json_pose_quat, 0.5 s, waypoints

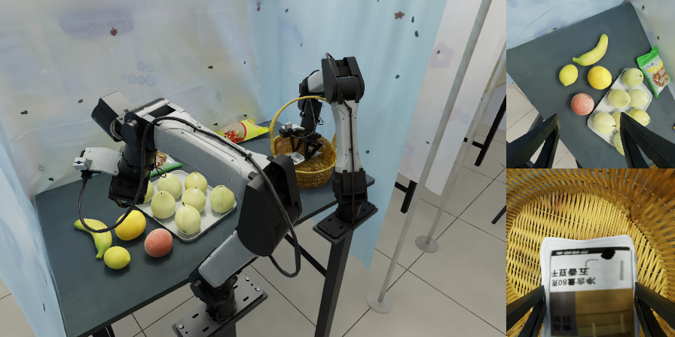R 303 -354 48, -9 36 -93, 93 -30 -20, 89. L 231 299 260, 52 15 -84, 73 -59 35, 65. Camera -384 459 719, 62 -53 -58, -65 -76 -1
{"right": {"position": [0.303, -0.354, 0.048], "rotation": [0.177, -0.803, -0.565, -0.071], "gripper": 0.089}, "left": {"position": [0.231, 0.299, 0.260], "rotation": [0.058, 0.846, 0.452, 0.277], "gripper": 0.065}}

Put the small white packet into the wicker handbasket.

{"right": {"position": [0.307, -0.352, 0.037], "rotation": [0.154, -0.789, -0.588, -0.087], "gripper": 0.085}, "left": {"rotation": [0.057, 0.846, 0.452, 0.276], "gripper": 0.064}}
